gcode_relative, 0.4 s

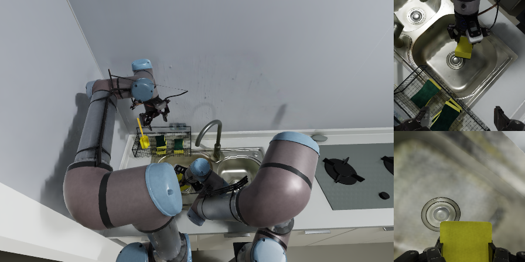R 371 86 21, 19 33 -93, -54 82 18, 56. L 543 195 327, -12 -5 -99, -69 72 5, 88. Camera -62 7 957, 67 -1 -75, -2 -100 -1

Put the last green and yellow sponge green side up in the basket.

T1 G91 G1 X1.8 Y-3.7 Z113.0 A17.9 B-17.6 C-8.1 S15.9
T2 G91 G1 X-48.1 Y-46.0 Z36.3 A-11.9 B22.7 C-2.6 S87.6
